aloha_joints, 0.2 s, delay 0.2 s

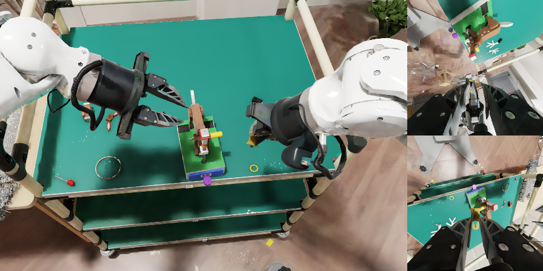R joints 28 -37 -30 -104 -7 -26 44, 475 -124 228, 32 36 -88, 14 90 42, 17. L joints -26 -64 52 -67 96 26 57, 509 17 277, -2 -81 -59, 92 -24 30, 26. Camera 179 6 746, 51 -5 -86, -9 -100 1
[-0.459, -1.112, 0.901, -1.176, 1.683, 0.447, 0.993, 0.30, 0.486, -0.640, -0.527, -1.818, -0.129, -0.451, 0.774, 0.20]

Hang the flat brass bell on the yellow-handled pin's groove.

[-0.458, -1.112, 0.901, -1.176, 1.683, 0.447, 0.994, 0.30, 0.519, -0.503, -0.432, -1.985, -0.382, -0.524, 0.684, 0.00]
